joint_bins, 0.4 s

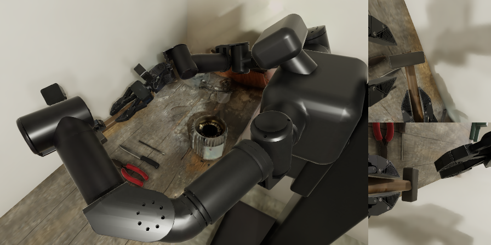R joints -64 -16 62 -88 -34 34 22, 552 205 175, 34 84 -43, 93 -24 26, 29. L joints 99 110 125 -93 82 74 -19, 536 330 212, 44 -45 -77, -49 -84 21, 59. Camera -19 613 816, 38 -58 -72, -85 -53 -1

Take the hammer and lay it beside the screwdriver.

119 134 146 96 102 164 60 0 128 128 128 128 128 128 128 148
